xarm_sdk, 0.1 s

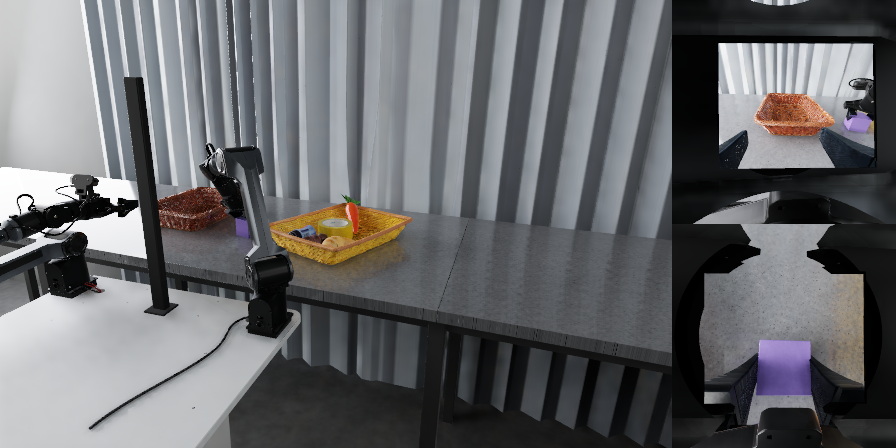R 385 -35 44, 48 -19 -86, -34 -94 2, 56. L 185 276 129, 99 -7 -9, -6 -100 4, 100. Camera -857 -723 493, 91 29 -31, 31 -95 1
right.set_servo_cartesian([384.7, -34.9, 43.6, 178.5, -30.8, -18.9])
right.set_gripper_position(479)
left.set_servo_cartesian([185.1, 275.7, 128.6, 154.7, -84.0, 21.4])
left.set_gripper_position(850)

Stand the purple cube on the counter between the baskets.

right.set_servo_cartesian([384.1, -35.9, 42.2, 177.8, -30.8, -18.6])
right.set_gripper_position(686)
